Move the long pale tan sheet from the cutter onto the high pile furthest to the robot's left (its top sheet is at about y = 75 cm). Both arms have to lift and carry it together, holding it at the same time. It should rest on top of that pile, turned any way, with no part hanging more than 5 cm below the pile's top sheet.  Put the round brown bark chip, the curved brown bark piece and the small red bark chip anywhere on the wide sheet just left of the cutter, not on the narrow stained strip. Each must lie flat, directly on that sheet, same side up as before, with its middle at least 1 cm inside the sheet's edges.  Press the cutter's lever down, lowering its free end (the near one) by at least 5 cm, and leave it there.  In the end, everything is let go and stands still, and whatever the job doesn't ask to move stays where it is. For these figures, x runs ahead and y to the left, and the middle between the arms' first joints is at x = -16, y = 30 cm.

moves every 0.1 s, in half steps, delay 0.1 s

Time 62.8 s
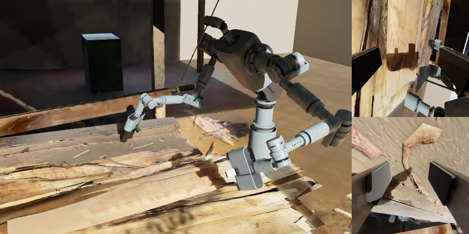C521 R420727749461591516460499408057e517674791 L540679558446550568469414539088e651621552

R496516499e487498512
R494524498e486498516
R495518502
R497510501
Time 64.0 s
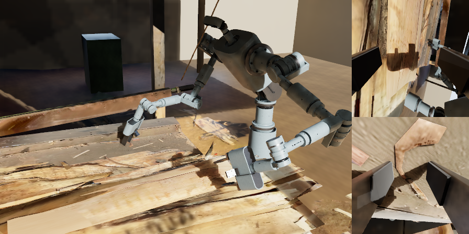C521 R419731748459590517460499408049e514673793 L540679558446550568469414539088e651621552

R502502501500500500493
R502502501500500500493
R502502501501500498493
R500502500501500498493
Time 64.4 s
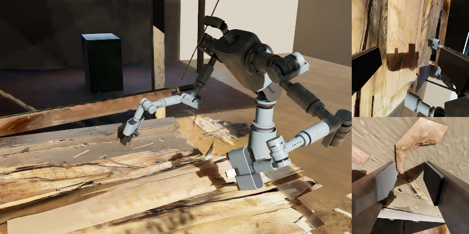C521 R419731748459590517460499408039e515673794 L540679558446550568469414539088e651621552

R500500500500500500493
R502500501500500500493
R502502501500500500493
R500502500500500500493
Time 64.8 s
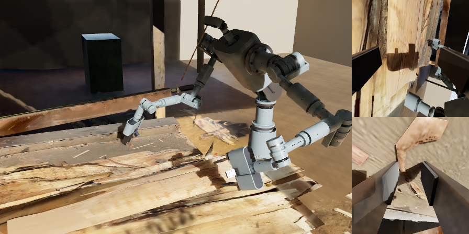C521 R419731749459590517460499408033e514673794 L540679558446550568469414539088e651621552

R500500500500500500495
R502502501500500500495
R502502501500500500506
hold
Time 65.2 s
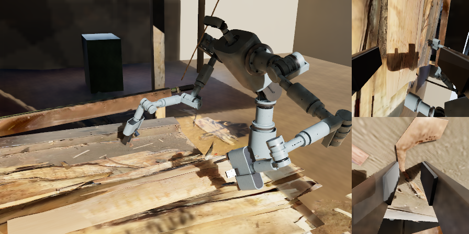C521 R419731749459590517460499408033e515673794 L540679558446550568469414539088e651621552

R500494500
R501488498
R506484489
R509482482
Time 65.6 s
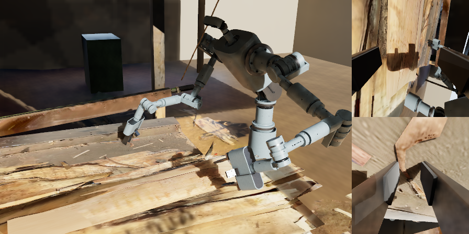C521 R420730749460590518459500409032e515673793 L540679558446550568469414539088e651621552

R506484483
R508482488
R514478490e508500488
R516476491
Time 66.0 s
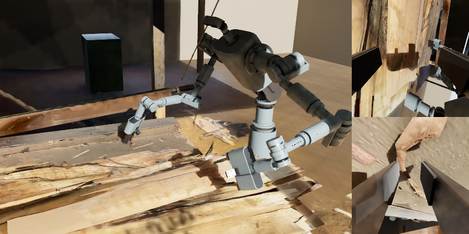C521 R422726746460590518460500409032e515673791 L540679558446550568469414539088e651621552

R513482492
R506492496
hold
hold
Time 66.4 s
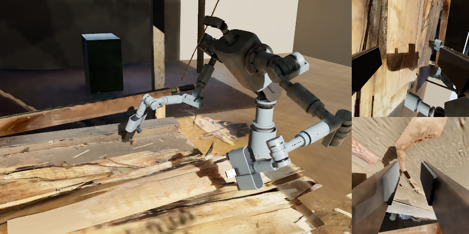C521 R423724745460590517459500409032e517673789 L540679558446550568469414539088e651621552

hold
R510500472501488498500e505500493
R544502399501458498500e518500479
R584500328501430498500e535502466
R618494300501416498500e544502459
R621488316497424501500e542500464
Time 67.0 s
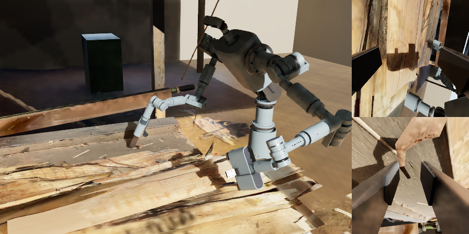C521 R440723714457590498506501400032e522673785 L540679558446550568469414539088e651621552

R587492382497452501500e530500477
R537496456500482500500e512500489
R506500494
hold
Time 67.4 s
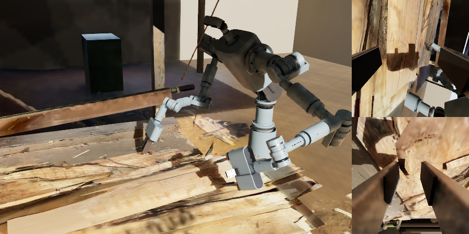C521 R451722697459590487528500404032e527673780 L540679558446550568469414539088e651621552

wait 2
R500510500
R500518500
R500514500
R499514502e485500514
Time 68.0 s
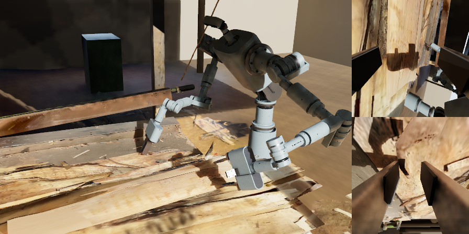C521 R452725697459590487528499404032e526673781 L540679558446550568469414539088e651621552

R500516500e483500517
R497512503
R499508502
R500510500
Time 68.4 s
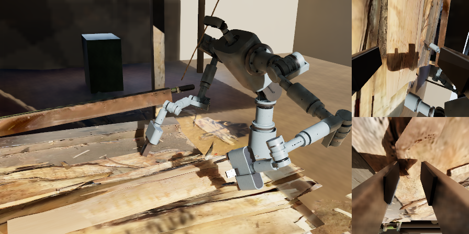C521 R451727698459590488528500404032e525673783 L540679558446550568469414539088e651621552

R500506500
hold
R500500500500500500515
R500500500500500500515
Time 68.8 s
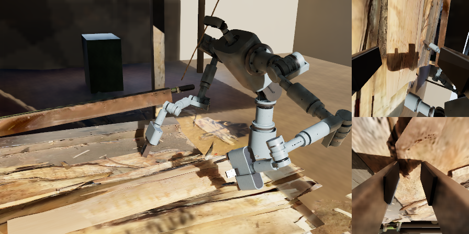C521 R451728698459590488528500404042e525673783 L540679558446550568469414539088e651621552

hold
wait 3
R500496500
R500490500
R500480500e485496505
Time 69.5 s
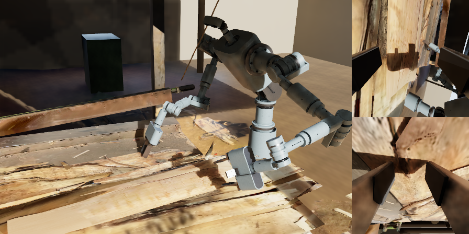C521 R452727698459590488528500404047e524673783 L540679558446550568469414539088e651621552

R500476500e483496507
R496474499
R498474499
R500484500
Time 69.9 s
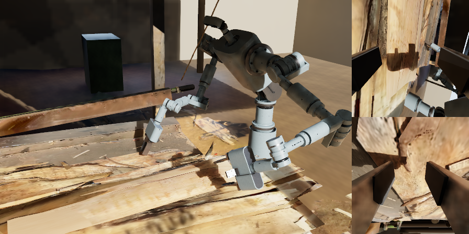C521 R451722698459590488528500404047e522673783 L540679558446550568469414539088e651621552

R501496498
hold
hold
R493502521501500496500e497502509
R474510573508502488500e486506527
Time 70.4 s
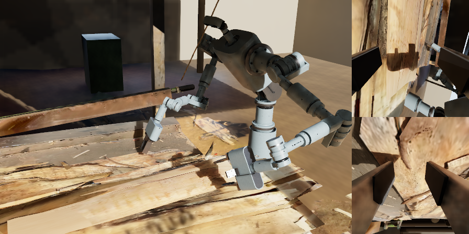C521 R451722699460591488528500404047e521673785 L540679558446550568469414539088e651621552

R456516635514506479500e475508546
R449512679514508473500e466508564
R453500698511506468500e463506574
R462488697505504468500e465504575
